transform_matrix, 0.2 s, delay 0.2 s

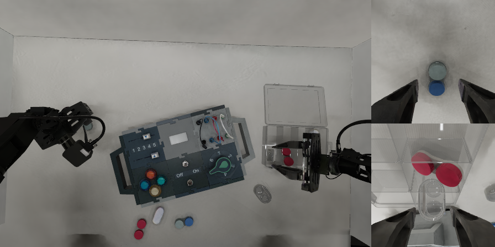R 340 -273 59, 2 57 -82, -100 3 0, 48. L 428 312 49, 0 1 -100, -59 80 1, 49. Camera 420 9 631, 3 -2 -100, 1 -100 2
right matrix: -0.028 -0.999 0.020 0.340 -0.818 0.035 0.573 -0.273 -0.574 -0.001 -0.819 0.059; gripper: 0.048
left matrix: -0.804 -0.595 0.001 0.428 -0.595 0.804 0.009 0.312 -0.006 0.007 -1.000 0.049; gripper: 0.049

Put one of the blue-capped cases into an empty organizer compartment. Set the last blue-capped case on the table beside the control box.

right matrix: -0.016 -1.000 0.008 0.324 -0.821 0.018 0.571 -0.267 -0.571 0.003 -0.821 0.101; gripper: 0.047
left matrix: -0.804 -0.594 0.001 0.427 -0.594 0.804 0.009 0.312 -0.006 0.007 -1.000 0.049; gripper: 0.050
